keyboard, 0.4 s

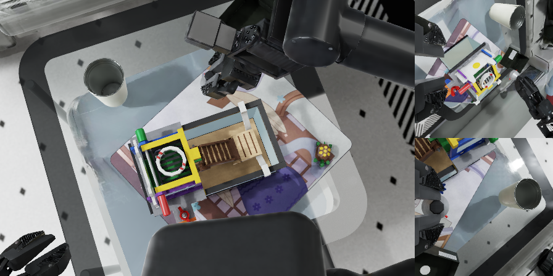R 8 959 330, -41 90 12, 28 0 96, 20. L -263 909 9, 62 53 58, 78 -49 -39, 29. Camera 1174, 0 98 21, 100 0 0

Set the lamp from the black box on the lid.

R> a20 r15 s40 q8 j1 x20
